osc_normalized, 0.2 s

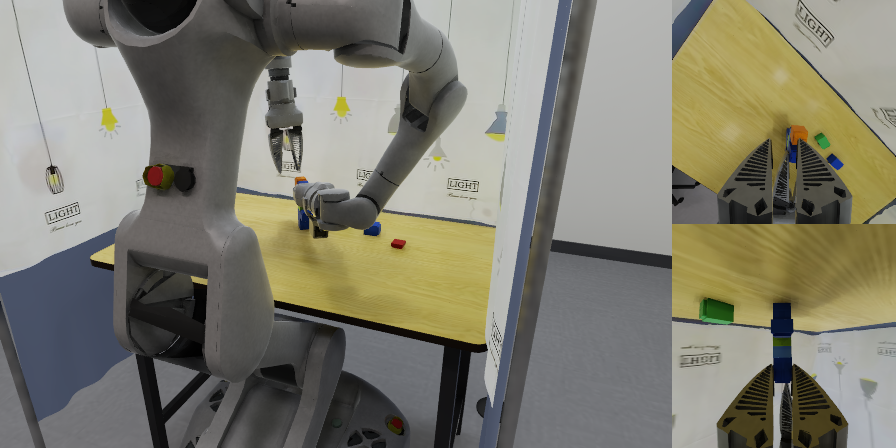R 534 111 121, 79 59 -16, -59 81 2, 32. L 561 174 175, -5 -9 -99, 68 -73 4, 45. Camera -604 -440 529, 86 35 -38, 37 -93 0

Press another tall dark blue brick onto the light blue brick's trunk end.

[0.000, 0.000, 0.000, 0.000, 0.000, 0.000, 1.00, 0.088, -0.103, -0.080, 0.101, -0.060, -0.101, 0.23]
